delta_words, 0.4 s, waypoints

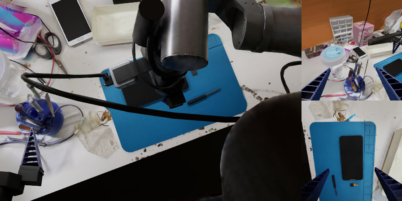R 10 781 195, -20 98 -7, -35 0 94, 103. L -257 642 66, 6 28 96, 100 1 -7, 103. Camera 863, 0 98 18, 100 0 0

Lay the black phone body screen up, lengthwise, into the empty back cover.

done
